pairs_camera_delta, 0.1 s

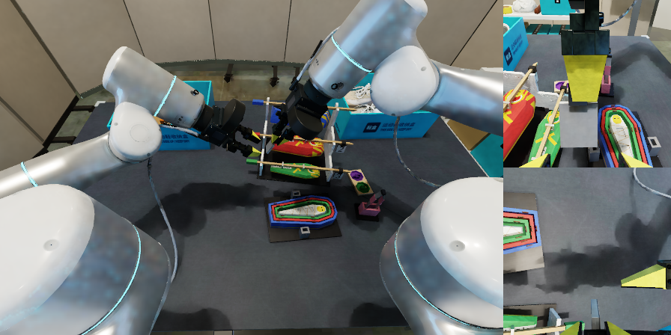R 67 -78 636, -45 57 69, -89 -28 -35, 17. L 13 -57 658, 81 36 47, 1 78 -62, 48. Camera 736, 0 -61 -79

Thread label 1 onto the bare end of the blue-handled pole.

R: position x=+59 y=-40 z=+9 rotation rx=-5.3 ry=+12.1 rz=+8.3 grip=-17 | L: position x=-58 y=+6 z=-18 rotation rx=+0.3 ry=-9.8 rz=+7.0 grip=+1
